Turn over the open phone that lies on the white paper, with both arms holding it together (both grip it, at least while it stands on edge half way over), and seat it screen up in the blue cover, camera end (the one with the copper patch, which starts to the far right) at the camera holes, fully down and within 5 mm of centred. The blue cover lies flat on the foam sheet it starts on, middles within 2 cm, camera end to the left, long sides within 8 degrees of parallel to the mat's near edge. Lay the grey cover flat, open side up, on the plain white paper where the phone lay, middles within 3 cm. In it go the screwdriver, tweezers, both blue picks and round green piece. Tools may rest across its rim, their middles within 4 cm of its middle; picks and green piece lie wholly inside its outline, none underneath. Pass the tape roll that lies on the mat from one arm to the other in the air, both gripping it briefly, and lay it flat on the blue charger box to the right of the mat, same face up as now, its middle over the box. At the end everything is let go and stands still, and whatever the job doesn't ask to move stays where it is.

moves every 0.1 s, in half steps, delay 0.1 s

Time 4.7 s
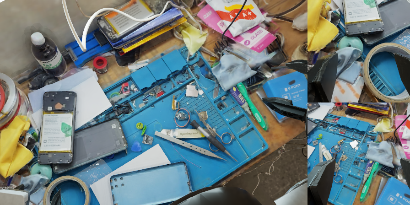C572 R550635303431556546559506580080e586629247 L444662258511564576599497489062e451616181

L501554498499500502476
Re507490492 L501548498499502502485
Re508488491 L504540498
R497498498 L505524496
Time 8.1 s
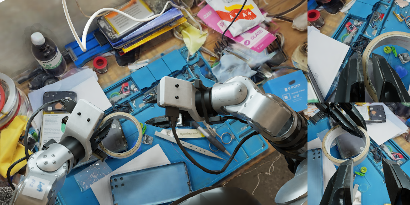C572 R491650291417556499499500600034e564638273 L476660294546563563583496444012e445630221

R462512450499478486500 L529504545500516504490
R481508473500488493500 L509498524502508504490
R488500486501492498500 L504490516
R492496490 L500484512506502501490
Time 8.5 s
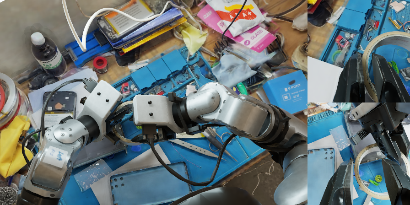C572 R486653284423563490488502599034e557638279 L482663300550566556578495437012e448630231

R491492495 L502480513507502500490
R491490495 L502480513507502500490
R491490495 L502480513507502500490
R494494494 L501484510
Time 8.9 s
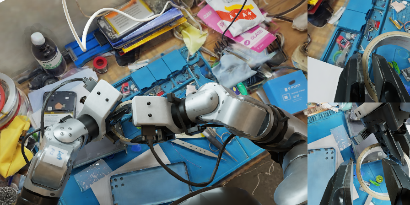C572 R485653284423563490488501599034e556638279 L482663300550565557577496437012e448630231

R496496495 L501490505
R497496498 L500494504
L499496502
hold
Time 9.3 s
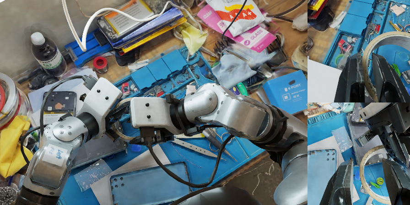C572 R484652283423563489486501599034e556638279 L482661301551564558577497436012e448629232

hold
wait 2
R498506499
R498514496
R494528494
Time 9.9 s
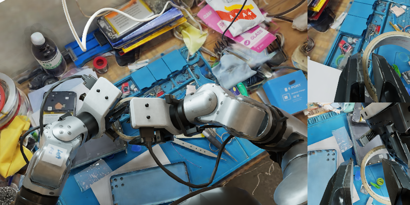C572 R484652283423562489486501599034e556638279 L482661301551564558577497436012e448629232

R494542494
R495544497500502500494
R497542498500502500494
R497530501
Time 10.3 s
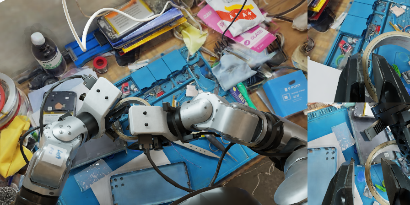C572 R483659281423563488486501599030e558639276 L482661301551564558577497436012e448629232

R499522502
R501512503
R501508503
R502506501501500498471
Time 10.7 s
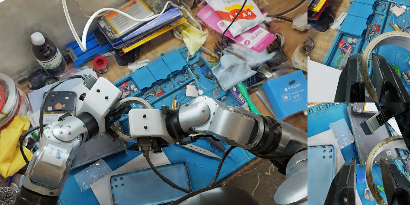C572 R483662281423562489486501599029e559640274 L482661301551564558577497436012e448629232

R503506502501502498471
R502504501498500499486
R503504499498500499489
R504504498498500499489
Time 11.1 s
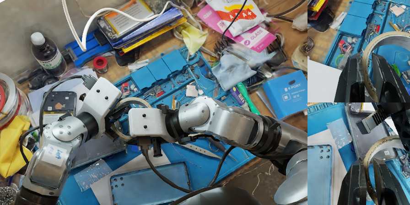C572 R483662282422562490487500599012e559640274 L482661301551564557577497436012e448629232

R503502499498500499489
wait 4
L502498501500500500517
L502498501500500500517
L500500500500500500513
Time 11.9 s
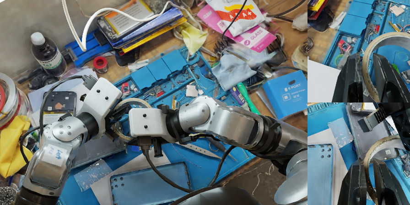C572 R483663281423563489487502599012e559640274 L482661301551564557577496436021e448629232

R496496502
R496496502
R497496501
hold
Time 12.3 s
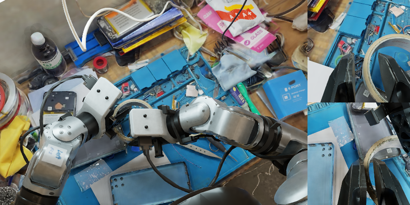C572 R484663281423563489487502599012e559640274 L482661301551564558577497436028e448629232

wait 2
L500496500
L500490500
L500476500
L500466500
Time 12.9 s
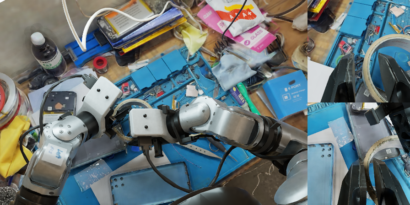C572 R483663281423563489487501599012e559640274 L482660301550564558577497436028e448629232

R516498505500504500490 L489464496498492499500
R532498509500508500490 L476470490496486500500
R569494520500518500490 L443488478493468500505
R593488527501524503490 L416502469490454501505
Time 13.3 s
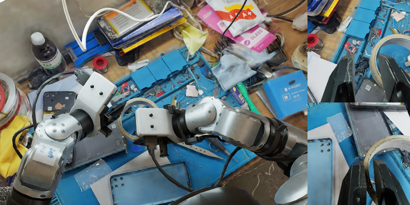C572 R488663283423564492491501600012e563639271 L478655301546565560581498441029e447627231

R608482534502530504490 L394516460487440502516
R605476535504528505490 L384520456487436502514
R610476538504530505490 L384524456487436502523
R615476541504530505490 L386522458489438503516
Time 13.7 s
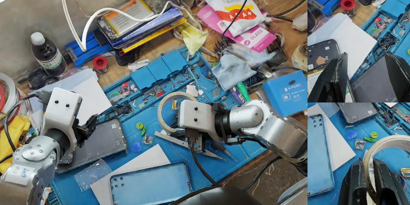C572 R510662288424564507511502599012e579634257 L458658293518571568597496478053e445630223

R622478545504532505490 L416516469492452502527
R629482549505534503490 L437514477493466500520
R636488549503536502490 L469510486496482500511
R642490547504538500490 L487510490497492498500
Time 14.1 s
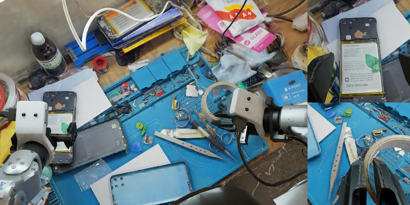C572 R529660293425563521528502596012e586628245 L446660290502573568600498500079e446631219

R647492546503538499490 L498508492
R648494544502538501490 L501508494
R634500538500534500490 L501508494e492490493
R615508529500530500490 L503508495e492490493
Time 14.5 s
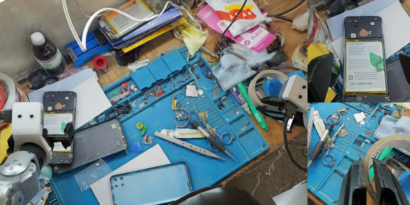C572 R552659301431562537547500588011e587625238 L445660289500574568600498502079e446632219

R577520516498520499490 L505508496
R547528507498512499490 L506500501
R526526499499506497490
R516524496
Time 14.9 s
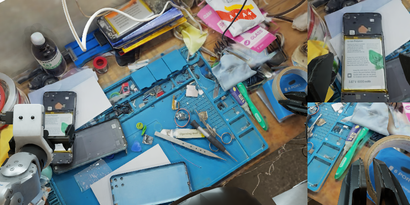C572 R563662304434561544555500583011e587626238 L446661289501574567600497502079e445631218

R512514496
R512508496
R512504496497504498519
R512504496497504498519
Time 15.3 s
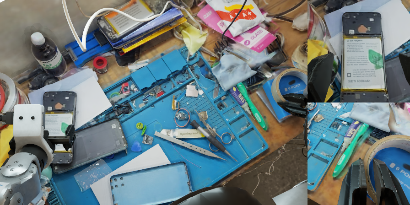C572 R563664304434561544555500583013e586627238 L446661289501574567600497502079e445631218

R512504496497504498515
R512504496
R512502496
R508502498
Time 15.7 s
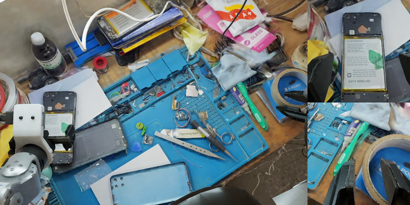C572 R564664304435562544556500583030e586627238 L446661289501574567600497502079e445630218

R507500500
hold
hold
R500482500
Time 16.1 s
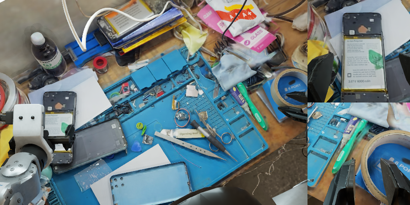C572 R565664304436562544557500582030e586626238 L446661289501574567600497502079e445630218

R499466502
R495454501
R492450502
R496466500
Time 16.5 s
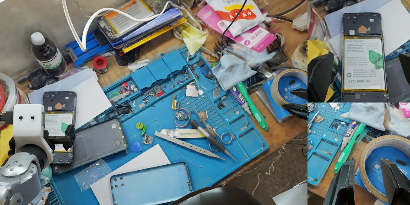C572 R565660304436563544557500582030e587624237 L446661289501574567600497502079e445630218

R495482501
R496494500
R496496500
R496496500
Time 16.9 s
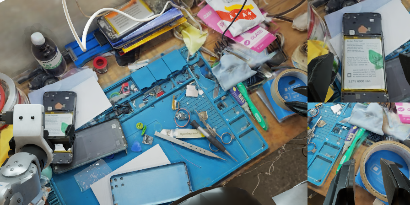C572 R565657304436563545557500582030e588623237 L446661289501574567600497502079e445630218

R497496501
hold
hold
hold
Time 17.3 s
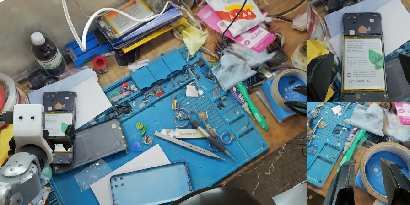C572 R565656304436562544557500582030e588623237 L446661289501574567600497502079e445630218

hold
R495500501e499502502
R480502507500498504500e498506508
R457506514500496512500e497512517
R429510521499494518500e494520526
R406510521498490522500e491524534
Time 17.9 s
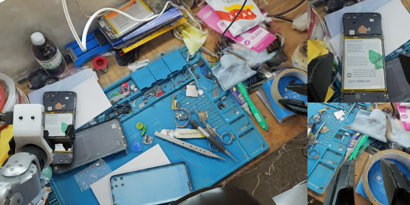C572 R560656306432560543555502583030e588624239 L446661289501574567600497502079e445630218

R387508519497486524500e489526542
R367508512495484525500e485528549
R354506504493480524500e481528556
R344502489489476522500e476526560
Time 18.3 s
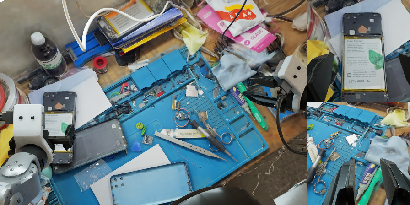C572 R540657310422549538548509587030e586629247 L446661289501574567600497502079e445630218

R341502470488474516500e473524565
R342500453487470511500e467520567
R351500434488466504500e466514568
R363504418489464498500e463508571
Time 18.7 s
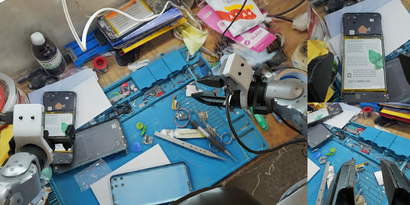C572 R513656307413543523533517593030e581633259 L446661289501574567600497502079e445630218

R380508405492462490500e462502568
R401514397496462484500e458498566
R425520395501462479500e459492564
R446526398505462475500e461486558
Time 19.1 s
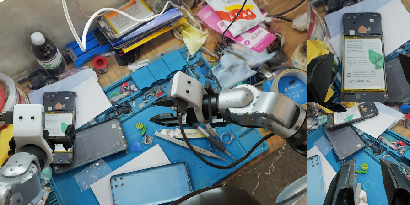C572 R493656293412548504514518597030e574633271 L446661289501574567600497502079e445630218

R467532403507464472500e460484555
R486534415513466470500e461482549
R501534428516470470500e465480542
R511534439518472474500e469480537
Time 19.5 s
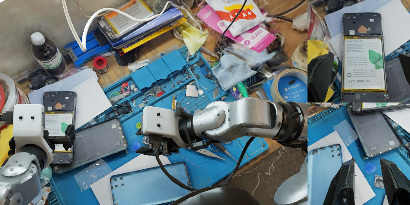C572 R488661278422562490496511599030e568630280 L446661289501574567600497502079e445630218

R516530454517476475500e474480531
R519526465517480480500e478482524
R514518476514484485500e483486518
R511512486508490491500e489492510
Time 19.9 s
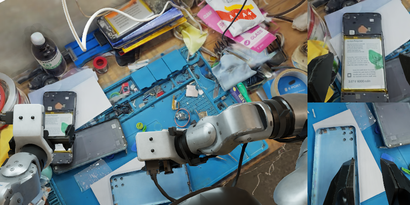C572 R491665271433573488484503599030e564627285 L446661289501574567600497502079e445630218

R502504492505494496500e491496507
hold
R496496500
R494496499
